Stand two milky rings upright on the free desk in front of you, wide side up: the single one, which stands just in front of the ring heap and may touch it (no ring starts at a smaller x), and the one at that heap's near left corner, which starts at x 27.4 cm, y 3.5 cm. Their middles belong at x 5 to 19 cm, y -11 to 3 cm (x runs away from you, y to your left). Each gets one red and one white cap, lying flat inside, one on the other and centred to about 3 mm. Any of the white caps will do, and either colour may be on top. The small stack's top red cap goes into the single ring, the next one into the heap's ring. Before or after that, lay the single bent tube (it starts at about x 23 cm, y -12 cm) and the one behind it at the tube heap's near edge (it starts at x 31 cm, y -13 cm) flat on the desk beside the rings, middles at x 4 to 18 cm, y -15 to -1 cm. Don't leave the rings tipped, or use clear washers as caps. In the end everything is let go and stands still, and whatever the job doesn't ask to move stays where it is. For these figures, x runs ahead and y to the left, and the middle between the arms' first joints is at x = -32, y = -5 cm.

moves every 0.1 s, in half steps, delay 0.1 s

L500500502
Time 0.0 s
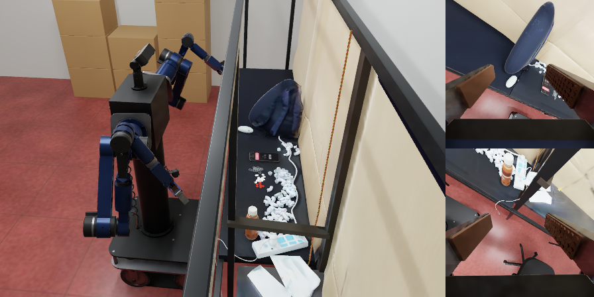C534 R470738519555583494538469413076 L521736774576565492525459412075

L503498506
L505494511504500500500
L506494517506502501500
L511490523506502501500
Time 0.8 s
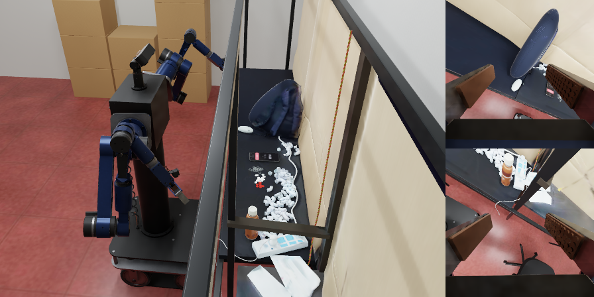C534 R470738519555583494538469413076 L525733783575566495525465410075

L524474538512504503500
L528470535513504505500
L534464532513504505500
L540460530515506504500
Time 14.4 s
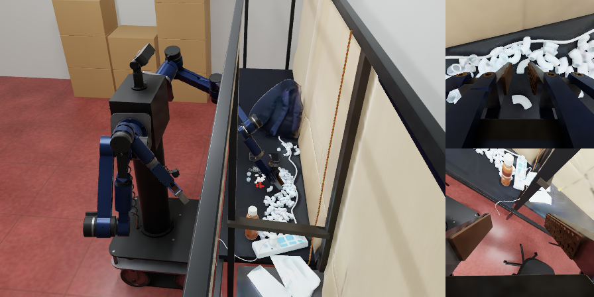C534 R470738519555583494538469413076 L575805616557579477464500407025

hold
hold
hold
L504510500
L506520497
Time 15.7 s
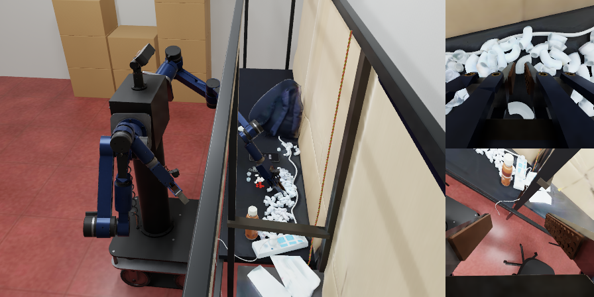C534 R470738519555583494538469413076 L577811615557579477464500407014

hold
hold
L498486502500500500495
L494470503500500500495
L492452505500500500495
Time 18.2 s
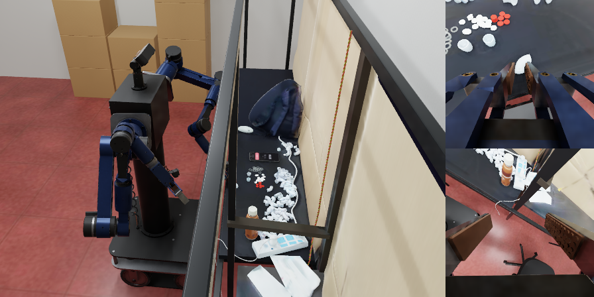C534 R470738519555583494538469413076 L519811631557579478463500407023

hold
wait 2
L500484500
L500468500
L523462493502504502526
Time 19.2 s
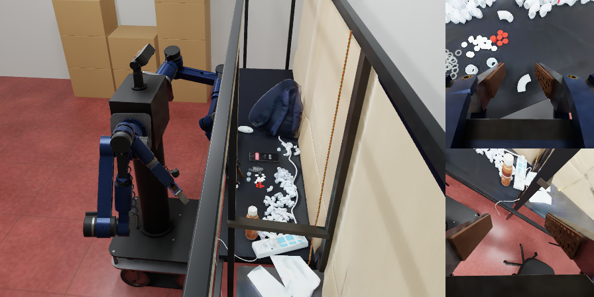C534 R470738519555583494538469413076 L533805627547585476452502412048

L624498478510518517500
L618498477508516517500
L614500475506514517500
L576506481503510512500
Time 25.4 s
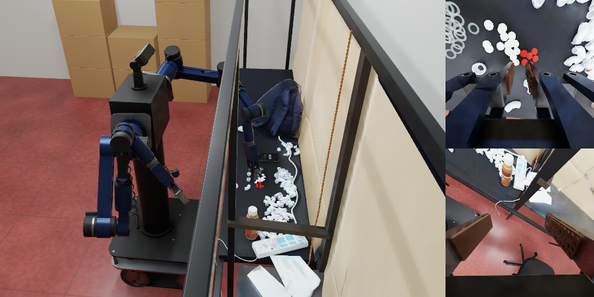C534 R470738519555583494538469413076 L547805637514597483550478416018

L533502541497410525500
L532502539500410522500
L530502539500410522500
L530502537502414518500
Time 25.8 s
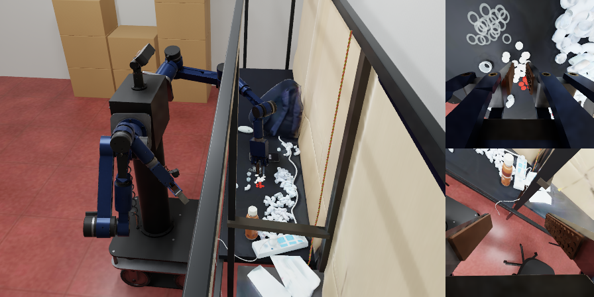C534 R470738519555583494538469413076 L554806646506599489595491470018

L530502537504416518500
L517510522503442512500
L509518511503468506500
L500518500500488502500
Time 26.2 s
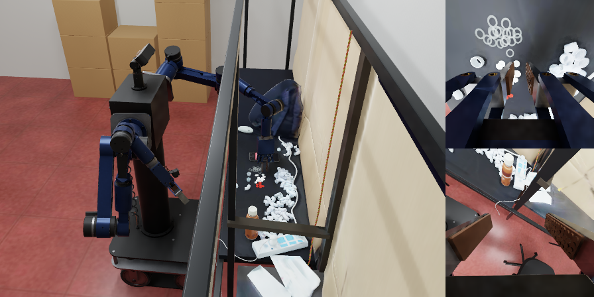C534 R470738519555583494538469413076 L558808651502600493599499514018

L496516496
L494508497
hold
hold
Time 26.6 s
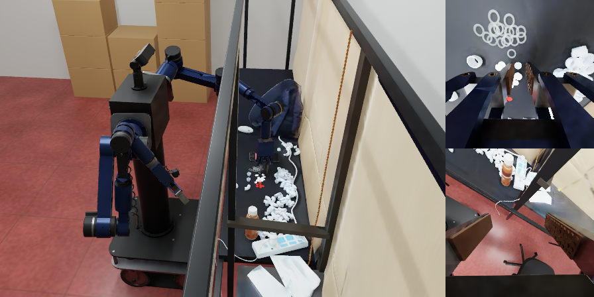C534 R470738519555583494538469413076 L558810651501600493599500515018

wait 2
L500506498
L496512496
L496512496
L498510498
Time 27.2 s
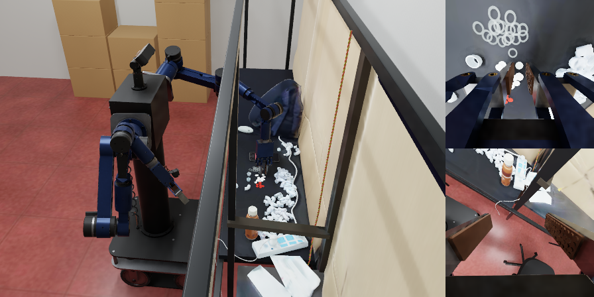C534 R470738519555583494538469413076 L557811650501600493599500515018

L498508500
L498506500
hold
hold
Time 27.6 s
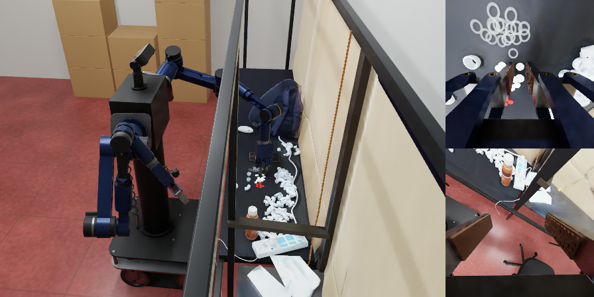C534 R470738519555583494538469413076 L557812650501600493599500515018

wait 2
L500500500500500500493
L500500500500500500493
L500500500500500500494
hold
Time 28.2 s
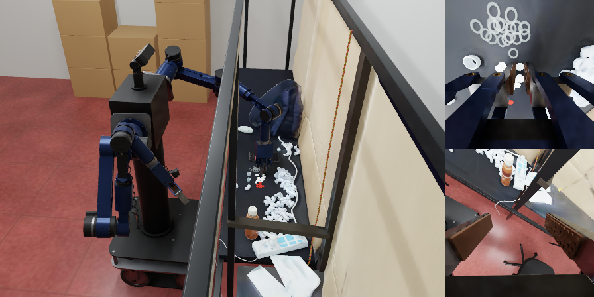C534 R470738519555583494538469413076 L557812650501600493599500515012

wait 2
L500486500
L500472500
L480466500
L462464500
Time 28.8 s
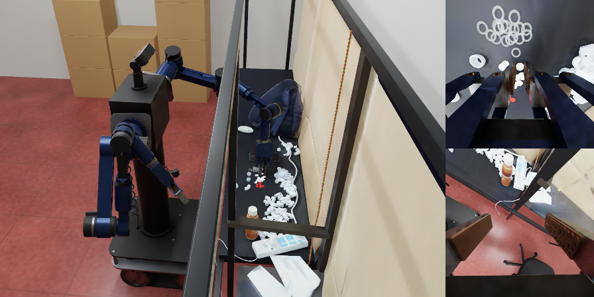C534 R470738519555583494538469413076 L554809650501600493599500515012

L438474505
L418484505
L440498505
L470510501
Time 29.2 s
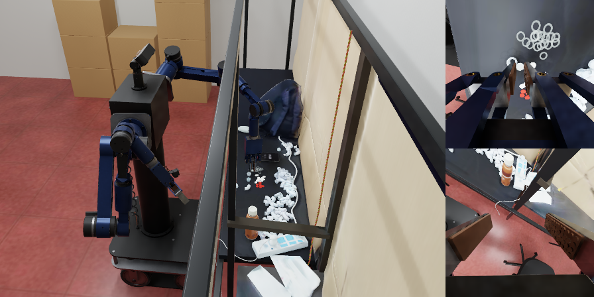C534 R470738519555583494538469413076 L540805650501600493599500515012

L486514500
L492512497
L496506496
hold
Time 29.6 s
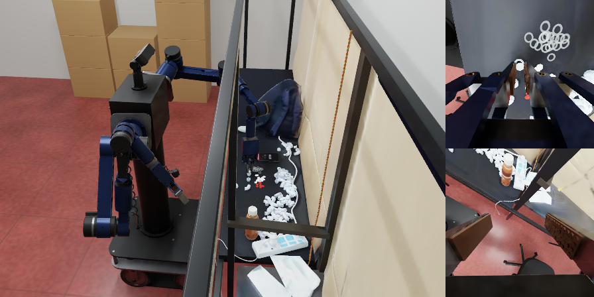C534 R470738519555583494538469413076 L539807650501600493599500515012

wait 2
L500504500
L500508500
L500510498
L500510498
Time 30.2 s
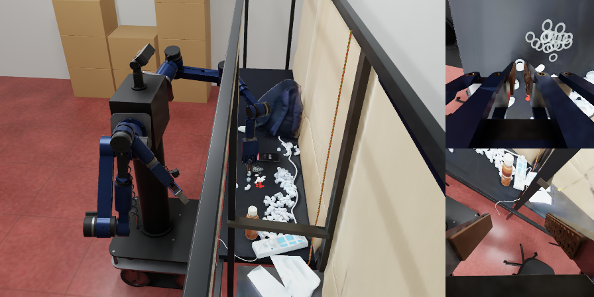C534 R470738519555583494538469413076 L539808650501600493599500515012

L500506498
hold
hold
hold
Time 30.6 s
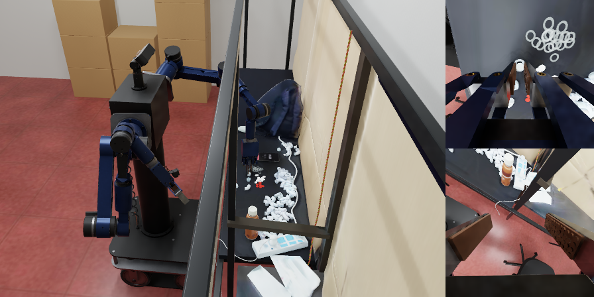C534 R470738519555583494538469413076 L539809650501600493599500516012

L500500500500500500508
L498500500500500500508
L500500500500500500506
hold
hold
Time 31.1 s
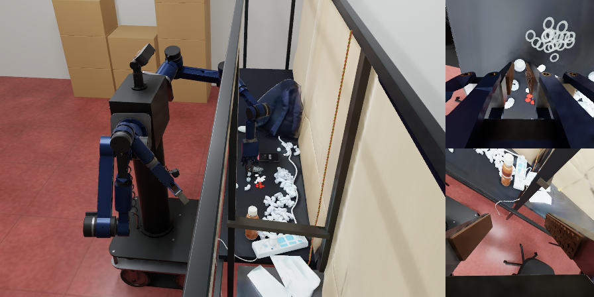C534 R470738519555583494538469413076 L539809650502600493599500516018

hold
L502490498
L505480493
L529482469494486497500
L548486444487472495500
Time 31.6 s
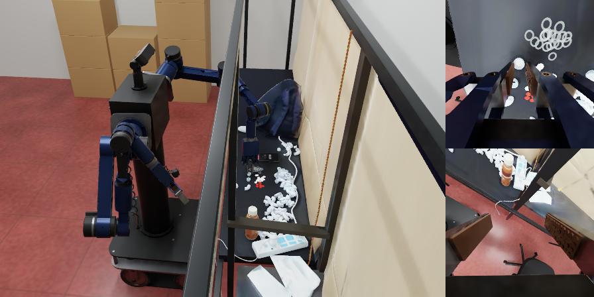C534 R470738519555583494538469413076 L542807647503600491598499520018

L555490434483470496500
L559492429483470496500
L537506454490480497500
L513518476496492498500
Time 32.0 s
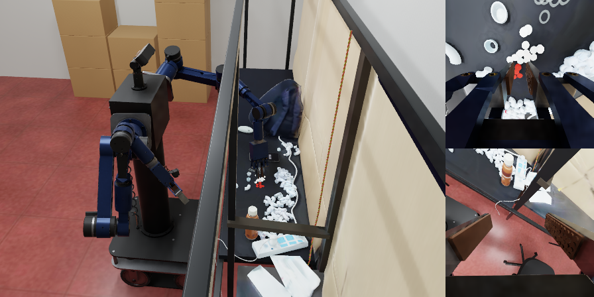C534 R470738519555583494538469413076 L553805634509598481592499539018

L503516488
L495514492
L496506496
hold
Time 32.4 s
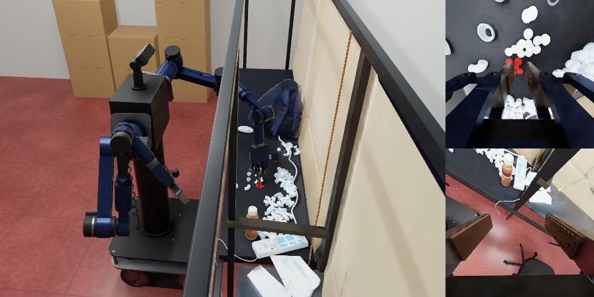C534 R470738519555583494538469413076 L552808632509598481592499540018

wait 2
L500508500
L498516498
L496516498
L498512498
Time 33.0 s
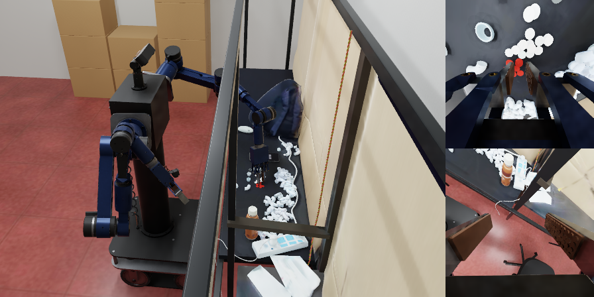C534 R470738519555583494538469413076 L552810632509598481592499540018

L500506498
hold
hold
hold
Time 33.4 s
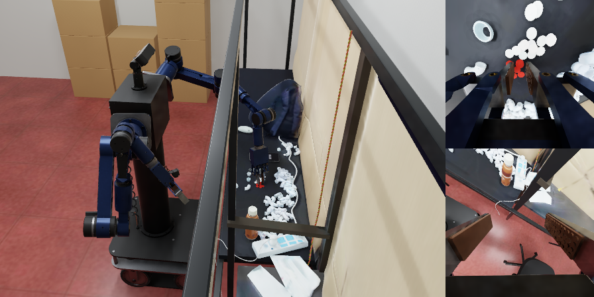C534 R470738519555583494538469413076 L552811632509598481591499540018

L500500500500500500493
L498500500500500500493
L500500500500500500495
hold
hold
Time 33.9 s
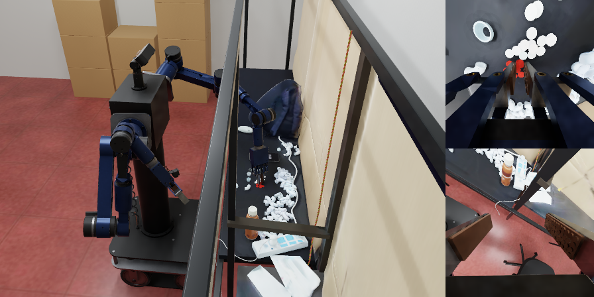C534 R470738519555583494538469413076 L552811632509598481592499540012

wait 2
L500486502
L500470502
L485468524
L469472548
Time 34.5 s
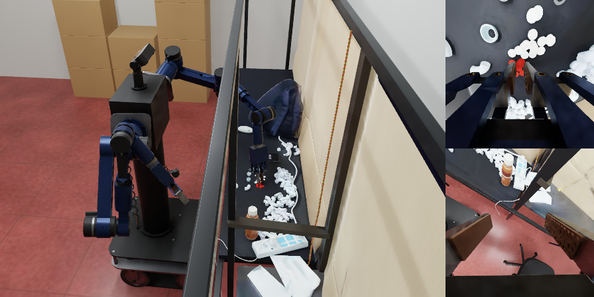C534 R470738519555583494538469413076 L549807633508598481592500540012

L460480573
L449488586
L465500564
L482512536
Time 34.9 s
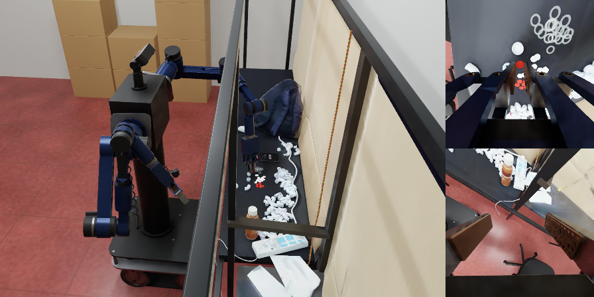C534 R470738519555583494538469413076 L541804648509598481592499540012

L487516513
L492514501
L498506498
hold
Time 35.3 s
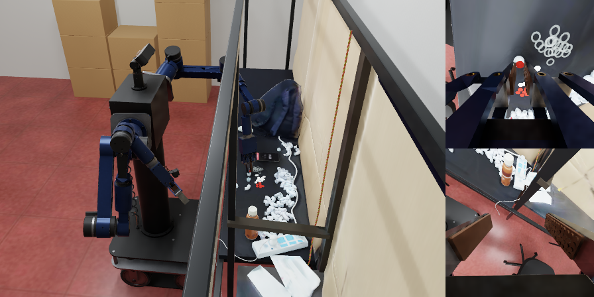C534 R470738519555583494538469413076 L539807650509598481592499540012

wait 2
L498504498
L498508498
L498508498
L500508498
L500504498
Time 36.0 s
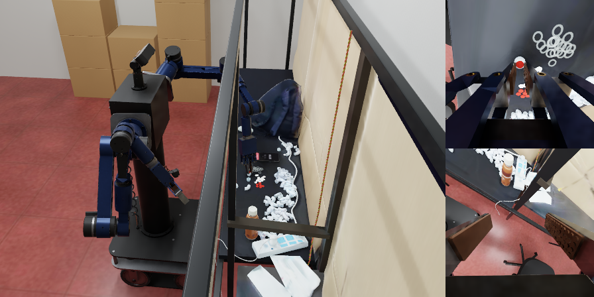C534 R470738519555583494538469413076 L539808649509598481592499540012

hold
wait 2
L500500500500500500508
L500500500500500500508
L500500500500500500506
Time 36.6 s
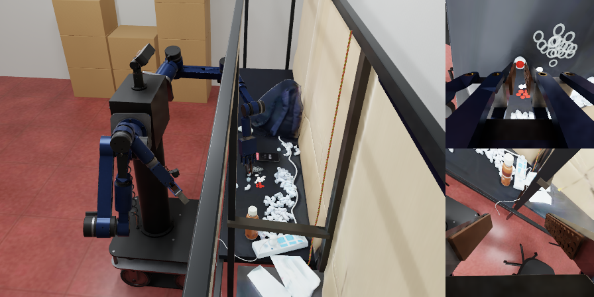C534 R470738519555583494538469413076 L539809649509598481592499540018

hold
hold
hold
L504490498
L505482493
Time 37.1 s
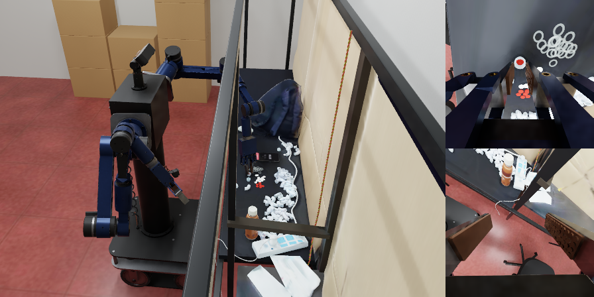C534 R470738519555583494538469413076 L539808649509598481591500540018

L527484469
L548490444
L555494432
L556498427
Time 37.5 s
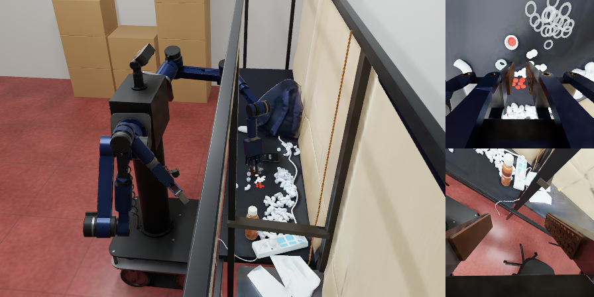C534 R470738519555583494538469413076 L548806640509598481592499540018

L534508448
L511518471
L501518488
L493514493
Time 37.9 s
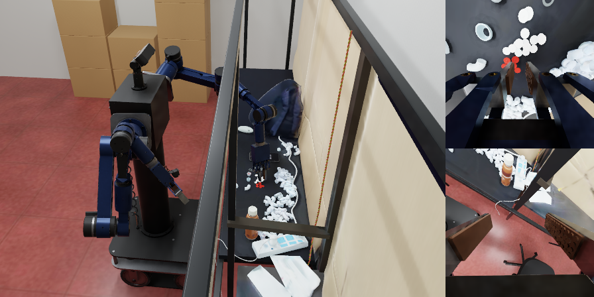C534 R470738519555583494538469413076 L553808632509598481591499540018

L496508496
hold
hold
hold
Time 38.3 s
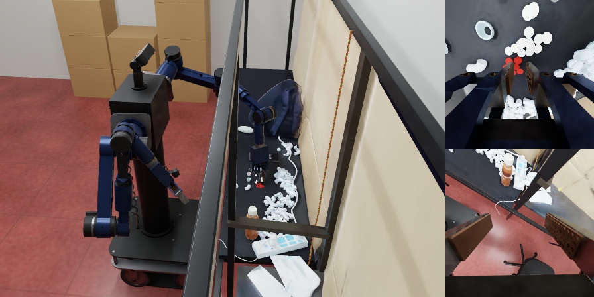C534 R470738519555583494538469413076 L553809632509598481592499540018

hold
L498506500
L494514499
L494516499
L496514498
L498506500
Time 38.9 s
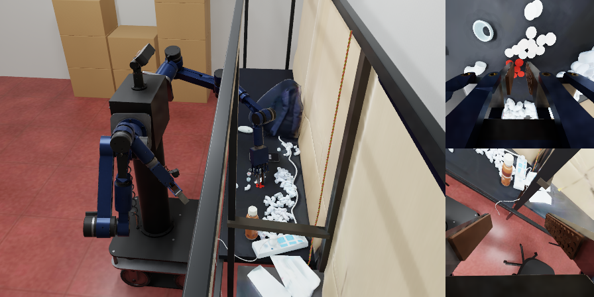C534 R470738519555583494538469413076 L552811632509598481592499540018

hold
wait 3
L500500500500500500493
L500500498500500500493
L500500498500500500495
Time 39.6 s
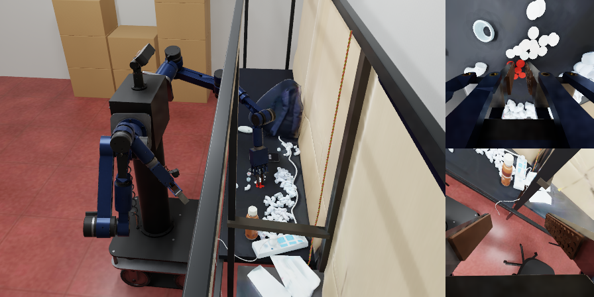C534 R470738519555583494538469413076 L552812632509598481592499540012

hold
hold
hold
L500488500
L500476500
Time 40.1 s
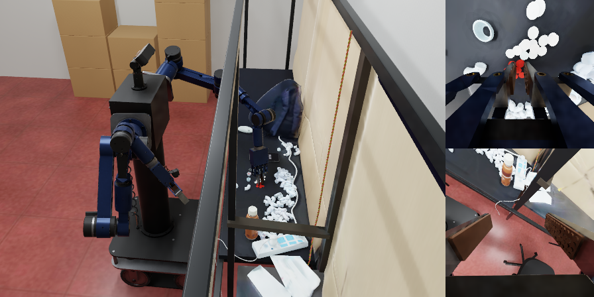C534 R470738519555583494538469413076 L551811632509598481592499540012

L485468510
L470466517
L453474529
L438484535
